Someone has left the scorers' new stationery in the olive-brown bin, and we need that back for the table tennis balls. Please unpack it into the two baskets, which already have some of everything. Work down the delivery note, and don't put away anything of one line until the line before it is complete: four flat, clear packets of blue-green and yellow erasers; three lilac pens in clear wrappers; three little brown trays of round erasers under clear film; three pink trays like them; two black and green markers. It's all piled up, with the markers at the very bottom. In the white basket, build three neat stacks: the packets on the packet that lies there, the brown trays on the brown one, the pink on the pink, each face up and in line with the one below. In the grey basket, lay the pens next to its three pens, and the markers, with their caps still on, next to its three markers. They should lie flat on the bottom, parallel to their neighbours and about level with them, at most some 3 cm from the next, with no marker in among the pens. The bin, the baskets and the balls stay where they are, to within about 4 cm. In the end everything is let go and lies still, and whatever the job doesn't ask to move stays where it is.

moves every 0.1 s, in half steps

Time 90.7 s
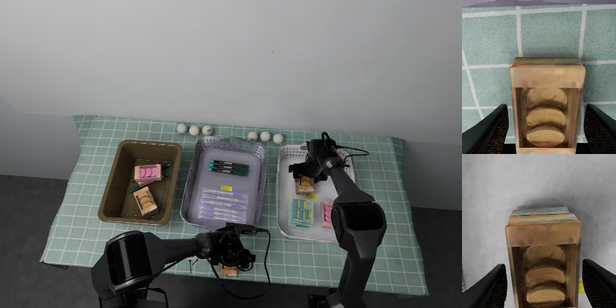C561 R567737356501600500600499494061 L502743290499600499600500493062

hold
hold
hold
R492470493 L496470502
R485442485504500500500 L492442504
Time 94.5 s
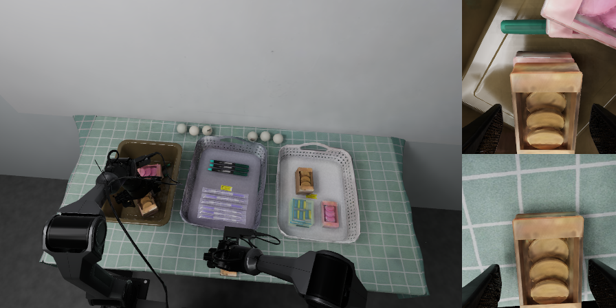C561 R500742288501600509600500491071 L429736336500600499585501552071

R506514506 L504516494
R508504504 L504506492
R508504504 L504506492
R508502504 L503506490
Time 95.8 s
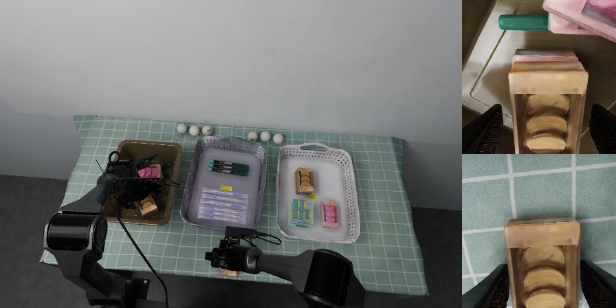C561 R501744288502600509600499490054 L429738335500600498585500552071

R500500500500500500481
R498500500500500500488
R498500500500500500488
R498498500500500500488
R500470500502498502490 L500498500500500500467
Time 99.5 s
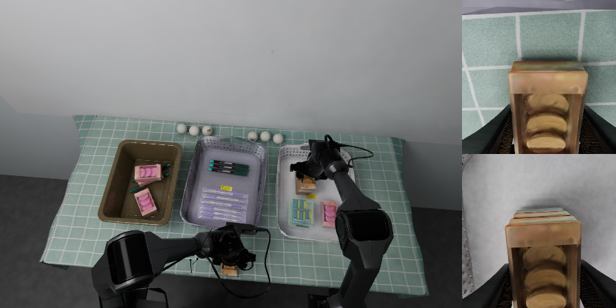C561 R567731356501600509600499494050 L502743290500600498600500493050

hold
R500498500498500500514 L500500500502500500514
R500498500498500500513 L500500500502500500513
R500500500498500500508 L500500500500500500508
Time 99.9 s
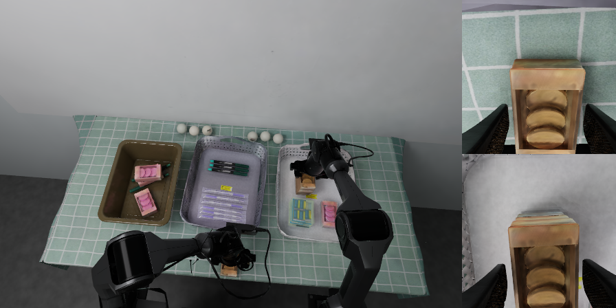C561 R567731357501599511600499494061 L502743290500600499600500493061

R500504494
R502504494
R500504494
R500502496 L496468502
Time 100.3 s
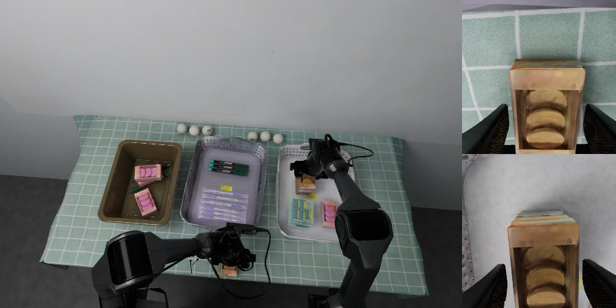C561 R567731357501600510600499494061 L502743290500600499600500493061

L494436504500504500500
R494472492 L472398526502520500511
R487444485 L447372549502536500511
R451432451500502500510 L413388580504550500505
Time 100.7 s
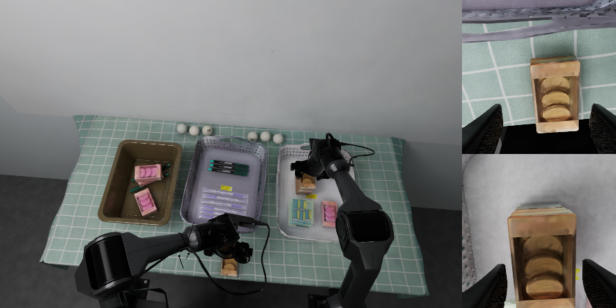C561 R567727354501600508600499494064 L497728295501600499598499482071

R419428421502504502510 L392410597504558500500
R389452389502508502505 L378438608506564502500
R380476371500510500500 L374456608506570502500
R380496367498514498500 L374470608506576504500
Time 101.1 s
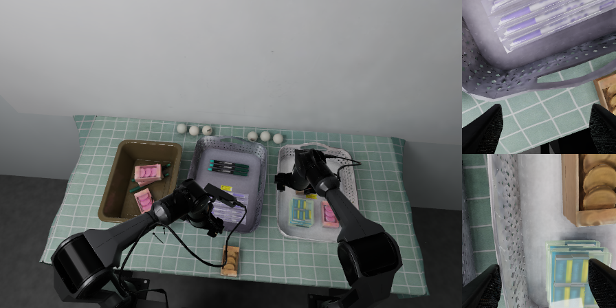C561 R549720336501600507600500491071 L479718314502600502586500450071

R380504369500516498500 L374478608506578504500
R382510373504516500500 L375482610506580506500
R380512373506514500500 L375486612508580505500
R380516375506510500500 L375494614506580508500
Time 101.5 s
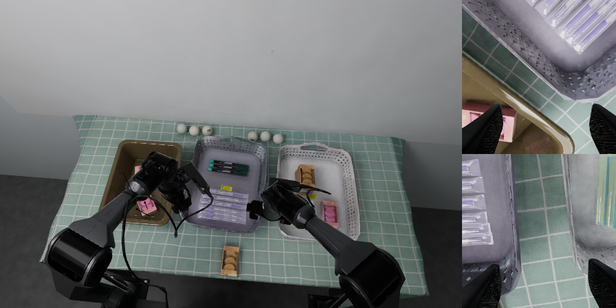C561 R528722314503600505599498484071 L458716333502600505558503419071

R380518375506506502500 L375498614505578510500
R382520377506500502500 L375502612505568510500
R386522379506494502500 L375504610503560510500
R406524400504490500500 L393504591502544508500
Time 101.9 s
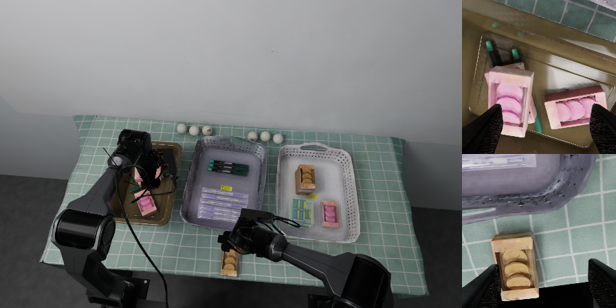C561 R509725293503600507599498486071 L438717352500600508524508403071

R421520421504490502500 L412504574500532506500
R449510457504492504500 L450502539498518504500
R475504484506496502500 L477498515498508502500
R490502499 L492496500
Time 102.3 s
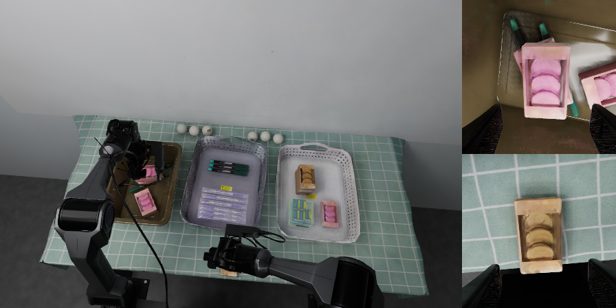C561 R502727285502600508599499490071 L430718359499600509515509401071

R492500502 L498496498
R494500502 L498496498
R494500502 L500494498
R496500502 L500496498
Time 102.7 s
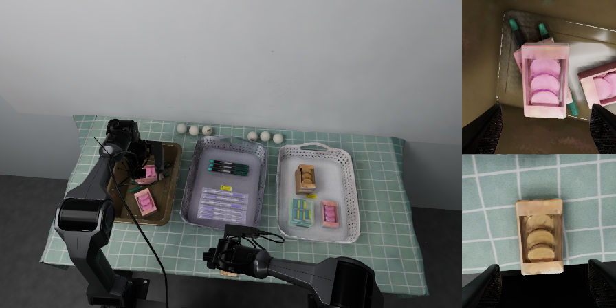C561 R501727285503600509599498490071 L430718359499600509515509401071

hold
hold
hold
hold
R500528508
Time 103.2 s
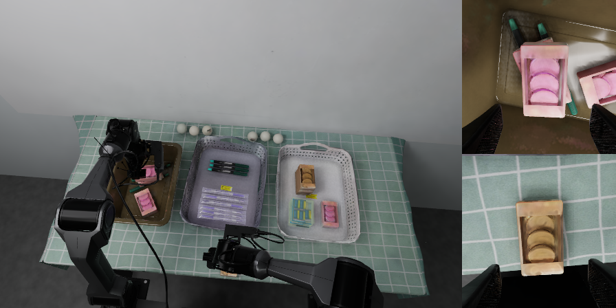C561 R501728285502600509600499490071 L430718359499600508515508401071

R501556516
R503574518
R509578517
R509566513
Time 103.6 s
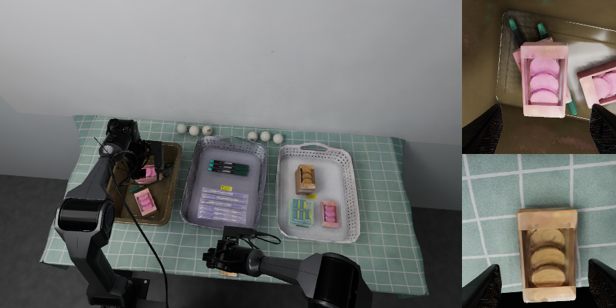C561 R500738287502600510600499491071 L430718359499600508514508401071

R509554509
R508532505
R508516504
R510506503
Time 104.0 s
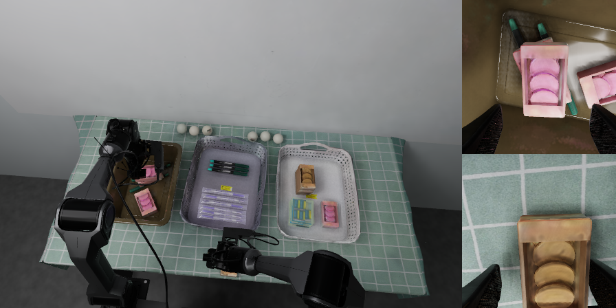C561 R500743288501600510600500492071 L430718359499600508514508401071

R510504503
R512504503
R512504503
R510504501
R506502500
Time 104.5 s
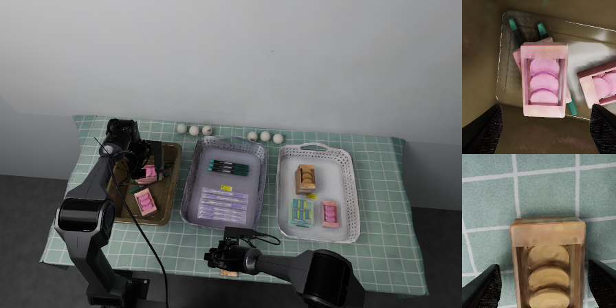C561 R501744288502600510600499491071 L430718359499600508514508401071

hold
hold
hold
R500500500500502502467
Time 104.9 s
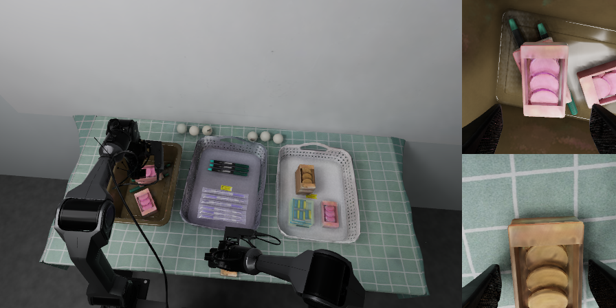C561 R501744288502600509600499491064 L430718359499600508514508401071

R500500500500502502467
R500498500500502500480
R500498500500500500488
R500498500500500500488
R498498500500500502488
R498470500500498502490
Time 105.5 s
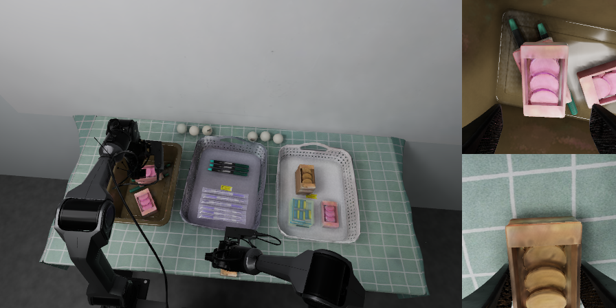C561 R501744288502600509600499490050 L430718359499600508514508401071

R500440500500496504490
R506392508502490506490
R513358515502482508490
R538352538504484506490
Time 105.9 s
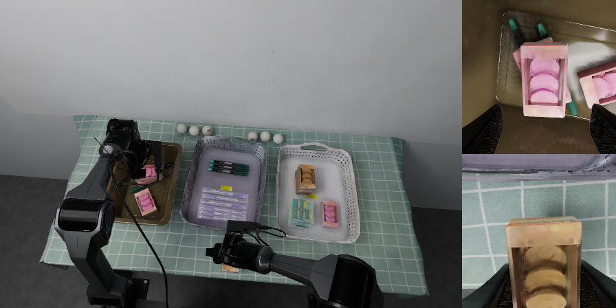C561 R503727291498599512600503495050 L430718359499600508514508401071

R560360556504486506490
R585392579504494504490
R600418594504498502490
R609450606
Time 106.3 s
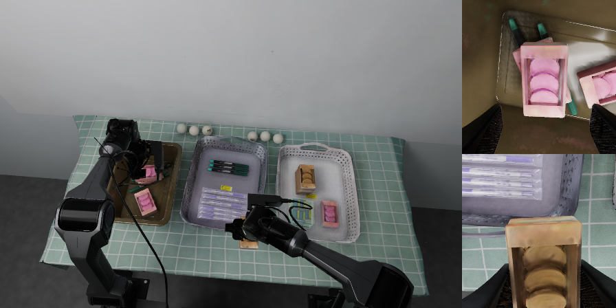C561 R517711305496599515600505496050 L430718359499600508514508401071

R611466609502500498490
R611484611
R611494613502498498490
R609510616500496496490
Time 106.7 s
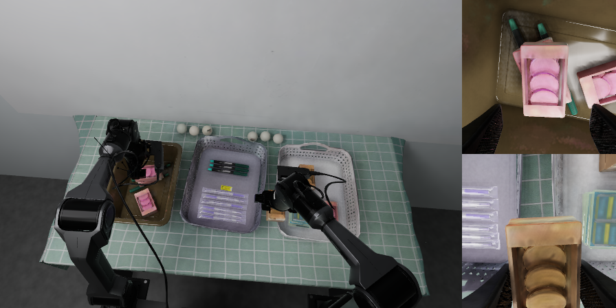C561 R537709324498599515600503493050 L430718359499600508514508401071

R607522616498496494490
R603532616496494496490
R601536618496494498490
R589538605496496498490
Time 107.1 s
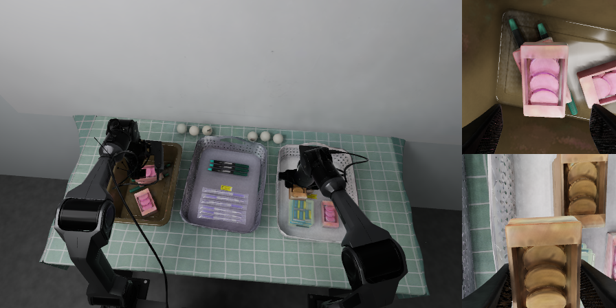C561 R556715343502599511600499493050 L430718359499600508514508401071

R578538593
R556536571498498502490
R541536556
R520532539
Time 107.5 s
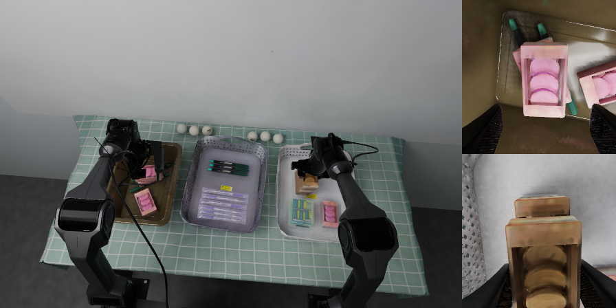C561 R567723353503600508600498493050 L430718359499600508514508401071

R510530527500498502490
R499516518
R497506514
R495496512
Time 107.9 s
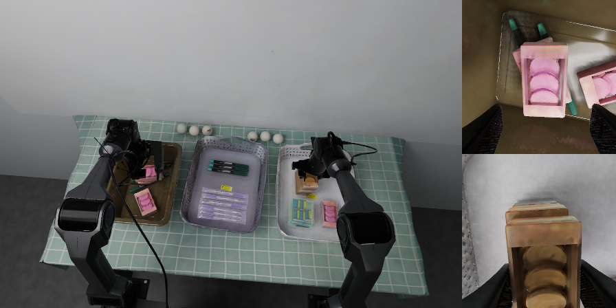C561 R568726354502600507600498493050 L430718359499600508514508401071

R495494512
R495494510
R495496510
R495498508
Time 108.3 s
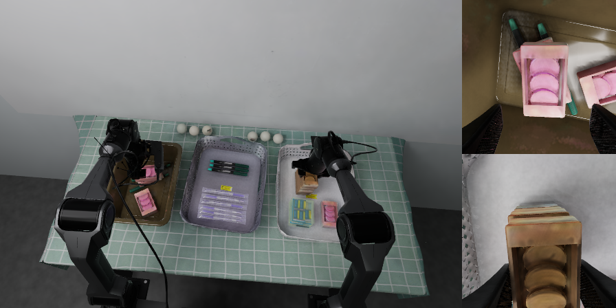C561 R568726355502600508600499493050 L430718359499600508514508401071

R496498506
hold
hold
hold
